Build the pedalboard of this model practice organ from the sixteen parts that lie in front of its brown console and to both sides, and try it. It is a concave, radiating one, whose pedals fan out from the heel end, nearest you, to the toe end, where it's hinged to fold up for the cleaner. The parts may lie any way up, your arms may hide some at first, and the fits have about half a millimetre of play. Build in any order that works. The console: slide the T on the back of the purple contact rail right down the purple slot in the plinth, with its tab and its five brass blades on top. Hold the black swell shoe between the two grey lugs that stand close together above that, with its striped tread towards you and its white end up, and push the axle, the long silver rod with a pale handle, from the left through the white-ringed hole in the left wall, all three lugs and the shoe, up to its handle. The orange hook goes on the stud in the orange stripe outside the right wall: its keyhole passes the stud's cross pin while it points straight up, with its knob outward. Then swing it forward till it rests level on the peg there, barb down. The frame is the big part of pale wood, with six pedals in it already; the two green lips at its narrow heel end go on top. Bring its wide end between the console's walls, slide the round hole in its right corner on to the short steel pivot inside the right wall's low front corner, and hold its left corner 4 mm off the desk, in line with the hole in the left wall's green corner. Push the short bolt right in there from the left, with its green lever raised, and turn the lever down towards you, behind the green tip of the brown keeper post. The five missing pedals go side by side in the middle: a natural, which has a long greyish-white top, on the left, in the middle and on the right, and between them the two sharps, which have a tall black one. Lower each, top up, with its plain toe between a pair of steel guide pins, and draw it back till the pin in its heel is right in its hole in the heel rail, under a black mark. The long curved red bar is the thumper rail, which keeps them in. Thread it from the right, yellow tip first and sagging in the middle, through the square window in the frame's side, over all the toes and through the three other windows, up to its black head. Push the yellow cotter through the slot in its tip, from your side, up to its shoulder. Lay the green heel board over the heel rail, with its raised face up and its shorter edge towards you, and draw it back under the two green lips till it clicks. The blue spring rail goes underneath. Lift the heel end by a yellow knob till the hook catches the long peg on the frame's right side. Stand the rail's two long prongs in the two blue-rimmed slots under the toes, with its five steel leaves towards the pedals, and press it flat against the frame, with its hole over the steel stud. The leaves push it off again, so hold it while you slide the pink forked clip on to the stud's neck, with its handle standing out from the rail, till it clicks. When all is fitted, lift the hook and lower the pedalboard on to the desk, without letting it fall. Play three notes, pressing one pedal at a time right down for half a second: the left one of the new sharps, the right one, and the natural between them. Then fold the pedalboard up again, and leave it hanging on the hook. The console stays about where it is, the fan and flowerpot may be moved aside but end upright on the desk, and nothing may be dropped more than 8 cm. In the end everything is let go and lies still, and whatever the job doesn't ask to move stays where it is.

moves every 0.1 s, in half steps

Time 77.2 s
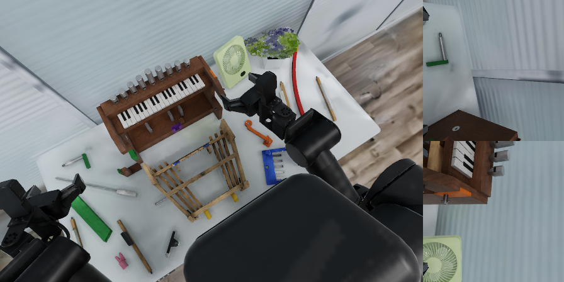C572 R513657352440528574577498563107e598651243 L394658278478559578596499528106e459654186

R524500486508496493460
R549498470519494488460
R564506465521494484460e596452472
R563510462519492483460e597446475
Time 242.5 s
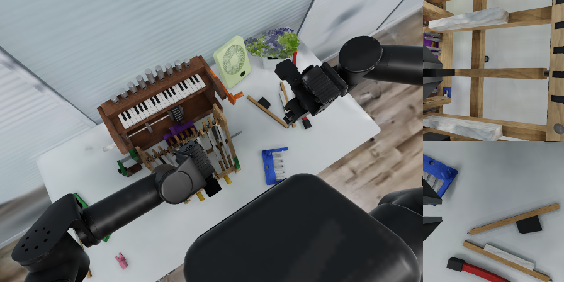C572 R563674326500600500586500552015e630584302 L475692306473587541417500444009e426619231

L508500486
L509500484
L507502488
L502502497
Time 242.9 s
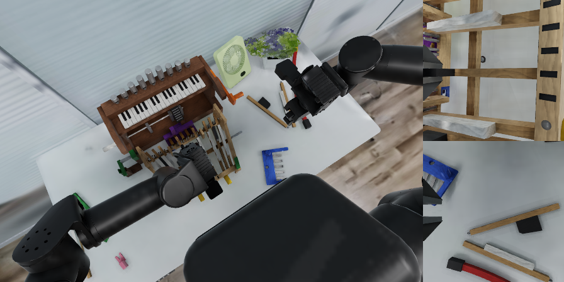C572 R563674326500600500586500552015e630584302 L476691305473587541417500444009e426619231

L502502497
L502502497
L502502497
L502502497
L502502497
L502502497
L502502497
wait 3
L501500498500500500514
L501500498500500500506
hold
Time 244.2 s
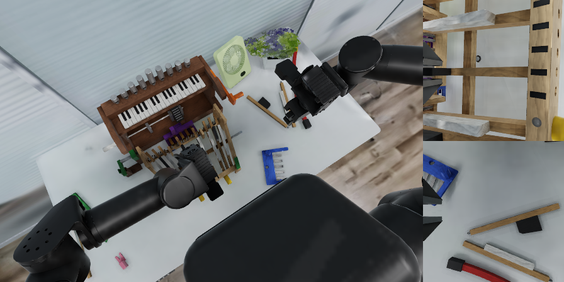C572 R563674326500600500586500552015e630584302 L476692304473587540417500444015e426620231

L496496507
L496496507
L496496507
L496496507
L496496507
L497496505
L498496503
L498498503
L498498503
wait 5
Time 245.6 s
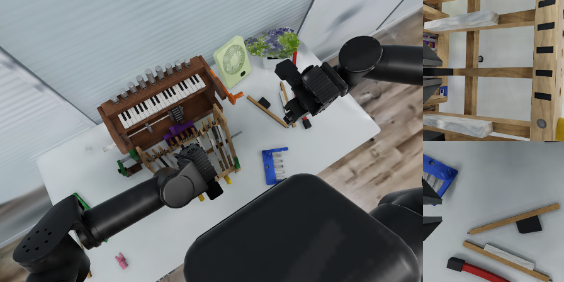C572 R563674326500600500586500552015e630584302 L476692304473587541417500444015e426619231

hold
R500500500500498500505 L502470497
R500500500500498500505 L504440493
L506442497
R504516514500492500500 L505442496
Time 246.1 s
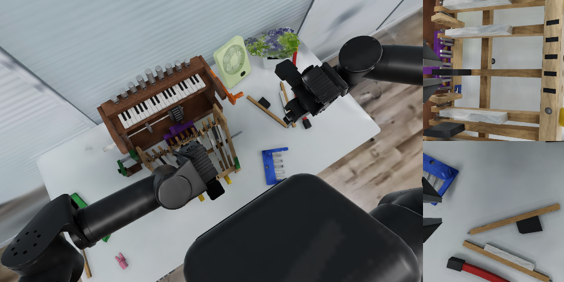C572 R563675327500600500585500553019e630584302 L477682303473587540417500444015e424616231

R507532527500484500500 L506434490
R508530523500486500500 L505442496
R510536522498484499500 L489456480499500495500
R511546529499480497500 L471462458497498489500
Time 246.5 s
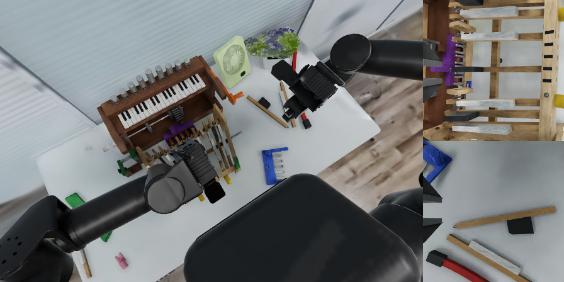C572 R565682333499600501577500563019e626584306 L476672300475588540417502444015e420612229

R512552532499480497500 L457472450498496492500
R512554528498480499500 L455484449499496495500
R511556520498484499500 L455494449499498495500
R510558515499488497500 L454498448499498495500e462474433
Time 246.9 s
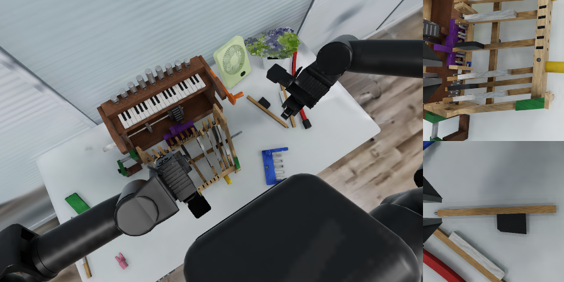C572 R567693339500600501568500573019e620586311 L467668290479590539418506442015e412608216

R506536506499494497500 L453500445499498495500e466472430
R502514497 L452500447
R499504497 L452502447498498496500
L453504445498496496500
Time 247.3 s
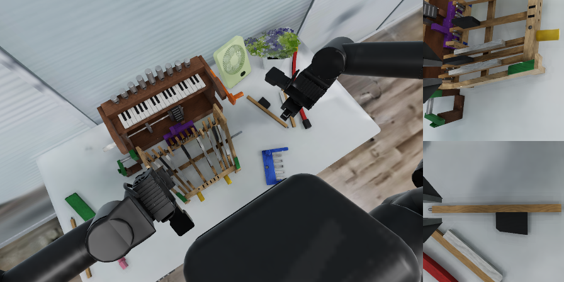C572 R567696340501600500567499574019e618587312 L457668280481591538419508441015e406603201

L452506447498496496500
L455508446
L453508445498498496500
L453506445
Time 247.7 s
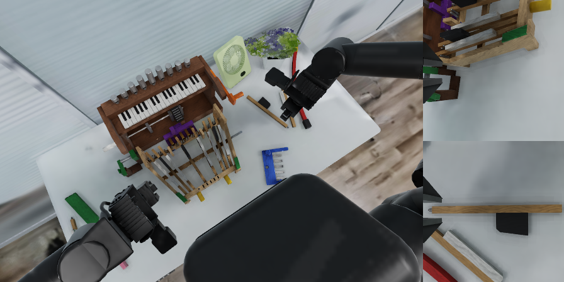C572 R567696340501600500567499574019e618587312 L448670270484591537420510441015e404597186

L450506446498496496500
L452508447498496496500
L452508447498498496500
L452508447498498496500
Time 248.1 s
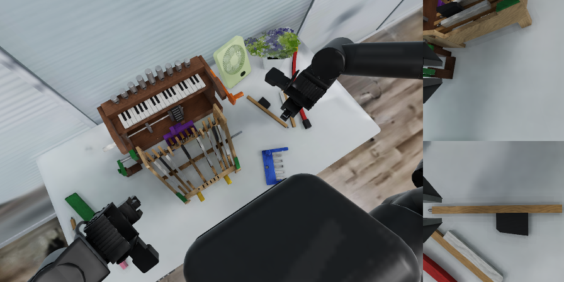C572 R567696340501600500567499574019e618587312 L439671260487592536421512440015e405591171

L451508449498496496500
L449510448498496496500
L453510453498496496500
L459508458
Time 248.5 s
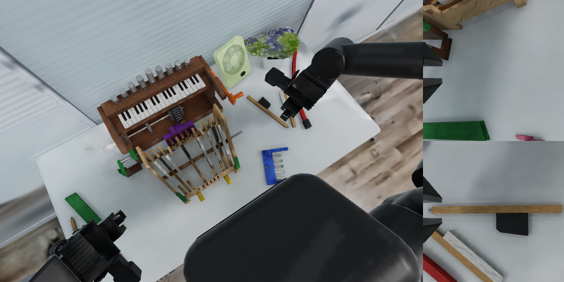C572 R567696340501600500567499574019e618587312 L430673250489593535422514439015e409586159

L469506466498496499500
L481504480
L486504485498498496500
L487504483
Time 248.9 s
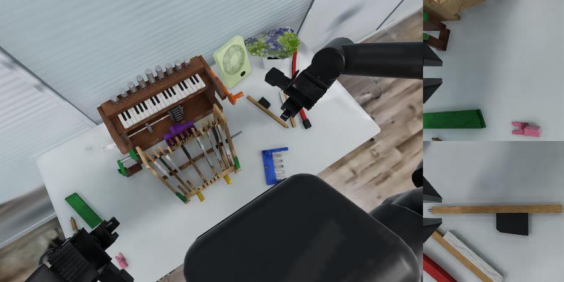C572 R567696340501600500567499574019e618587312 L426674246491594534423515438015e411584155

L482502483499498497500
L486502488
L487502490499498497500
L490502490
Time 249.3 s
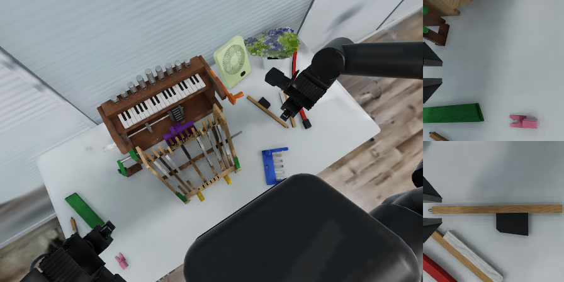C572 R567696340501600500567499574019e618587312 L424674243492594534424516437015e412583153

L488502489
L490502490499498497500
L493502492
L498500496
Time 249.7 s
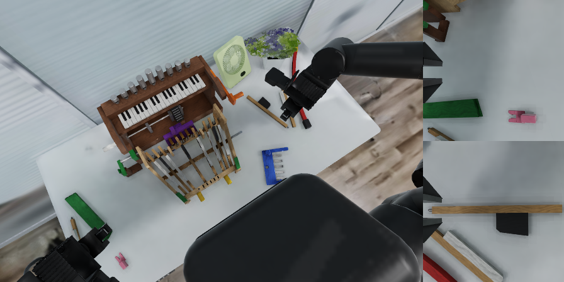C572 R567696340501600500567499574019e618587312 L422674242493594534425517437015e413582151

hold
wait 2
R497520501
R497536501499498502500
R502530497
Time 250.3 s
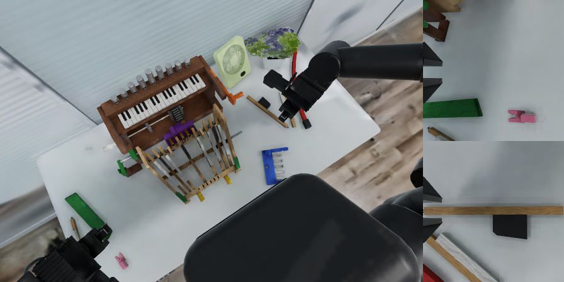C572 R567699340500600500566500575019e617588313 L422674242493594534425517436015e413582151

R504524498
R500524500
R501524498
R501516498
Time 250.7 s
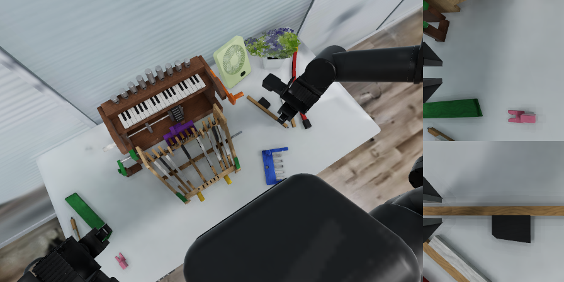C572 R567705340500600500566500575019e615590314 L422674242493594534425517437015e413582151

R503512499
R502512501
R500514500
R500516500
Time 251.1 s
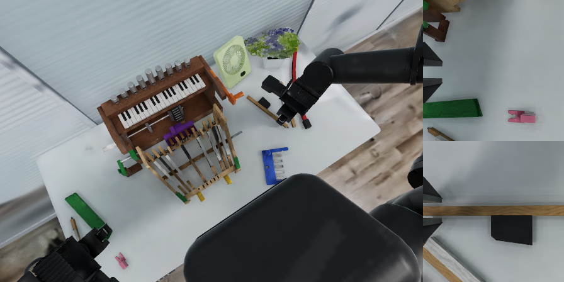C572 R567707340500600500566500575019e614591314 L422674242493594534425517437015e413582151

R502514501
R503508499
hold
hold
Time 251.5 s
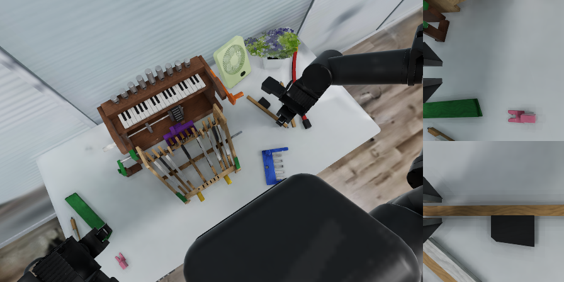C572 R567709340500600500566500575019e613592314 L422674242493594534425517437015e413582151

hold
R500500500500500500481
R500498500500500500481
R500498500500500500489
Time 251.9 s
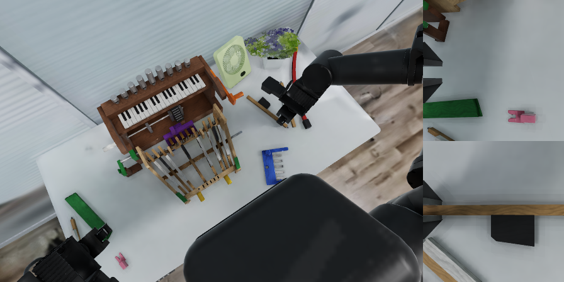C572 R567709340500600500566500575012e614592314 L422674242493594534425517437015e413582151

R500500500500500500489
R500500500500500500489
hold
R500474500
R500448500
R480456491502490501490
R465476480502480501490
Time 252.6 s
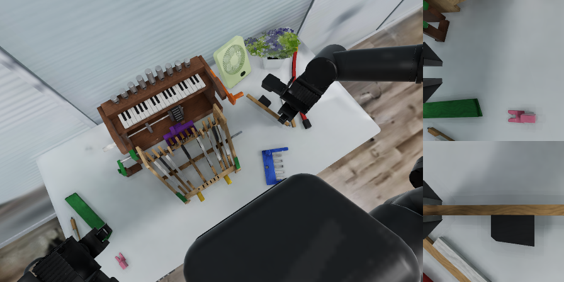C572 R565702338501600500563500578012e615589314 L422674242493594534425517437015e413582151

R466486471499478502490
R479490484501488503490
R485500487500492500490
R485506489500490500490
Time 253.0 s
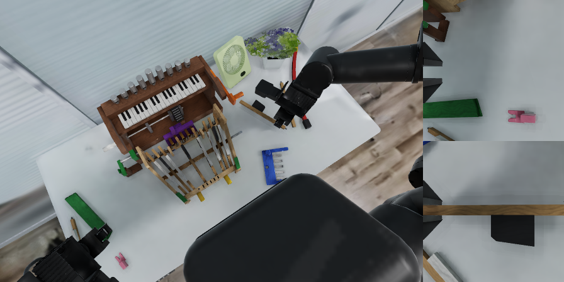C572 R561701334500600500555500583012e614589314 L422674242493594534425517437015e413582151

R485508487500490500490
R489508487500492500490
R488506489500492500490
R490506490500494500490
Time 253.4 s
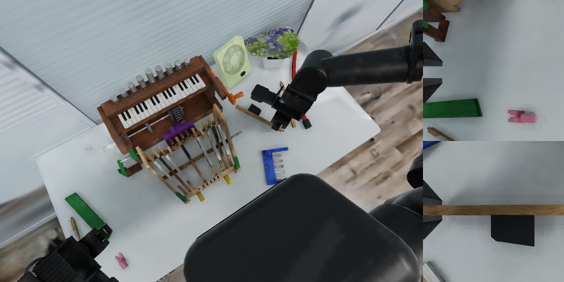C572 R559703332500600500551500586012e612590315 L422674242493594534425517437015e413582151

R490506490500494500490
R493506489500494500490
R493504492
R498502496
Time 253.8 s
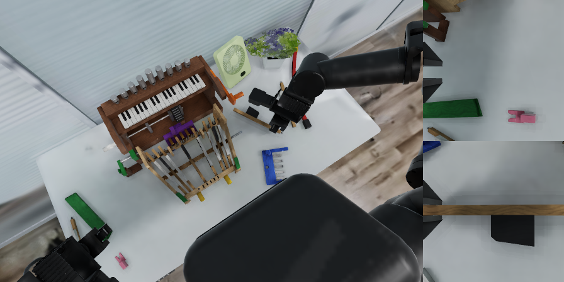C572 R558704331500600500548500588012e611591316 L422674242493594534425517437015e413582151

hold
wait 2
R500506500
R500512500
R500514500
